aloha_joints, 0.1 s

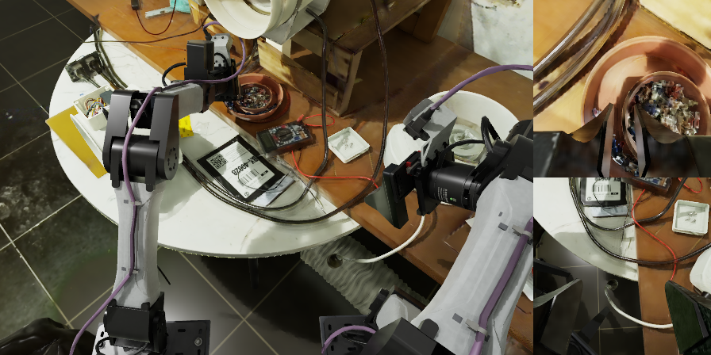R joints -40 55 61 -80 -58 -71, 195 -207 210, 66 56 -51, 65 -76 0, 87. L joints -9 137 101 6 15 -8, 618 61 35, 79 -40 -47, -31 -92 25, 20. Camera -118 5 697, 56 -2 -83, -3 -100 0
[-0.153, 2.389, 1.761, 0.112, 0.270, -0.133, 0.23, -0.693, 0.956, 1.063, -1.394, -1.018, -1.239, 1.00]

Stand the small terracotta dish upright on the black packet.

[-0.153, 2.392, 1.767, 0.097, 0.266, -0.138, 0.24, -0.693, 0.956, 1.063, -1.394, -1.018, -1.239, 1.00]
